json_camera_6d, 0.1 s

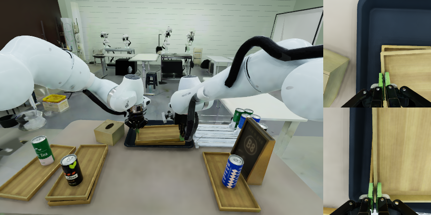R 113 167 821, -3 90 44, -12 -44 89, 6. L -143 135 867, -5 78 62, 99 -3 12, 6. Camera 558, 2 -90 -44
{"right": {"position": [0.113, 0.167, 0.821], "rotation": [-0.993, 0.028, -0.117, -0.117, -0.443, 0.889], "gripper": 0.006}, "left": {"position": [-0.143, 0.135, 0.867], "rotation": [-0.108, -0.620, 0.777, 0.993, -0.028, 0.116], "gripper": 0.006}}

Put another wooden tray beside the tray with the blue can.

{"right": {"position": [0.114, 0.151, 0.813], "rotation": [-0.993, 0.030, -0.116, -0.117, -0.446, 0.887], "gripper": 0.000}, "left": {"position": [-0.143, 0.119, 0.859], "rotation": [-0.109, -0.619, 0.778, 0.993, -0.028, 0.116], "gripper": 0.000}}
